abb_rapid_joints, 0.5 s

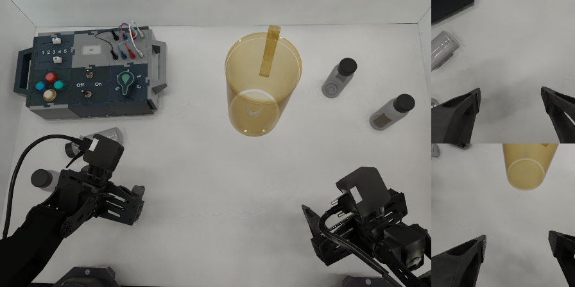R joints 25 -45 56 8 39 -9, 220 -164 266, 53 37 -76, 52 -85 -4, 67. L joints -18 -29 54 -3 40 6, 253 209 194, 39 -14 -91, -38 -93 -2, 67. Camera 165 -3 835, 26 5 -96, 2 -100 -4
T_ROB_R: MoveAbsJ [24.9,-45.0,56.2,8.0,38.7,-9.3], vmax, fine, tool0;
T_ROB_R: g_MoveTo 67.2;
T_ROB_L: MoveAbsJ [-17.7,-28.9,54.2,-2.9,40.4,6.2], vmax, fine, tool0;
T_ROB_L: g_MoveTo 67.2;

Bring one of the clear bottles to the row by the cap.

T_ROB_L: MoveAbsJ [-0.7,-20.8,47.3,-2.2,48.6,26.6], vmax, fine, tool0;
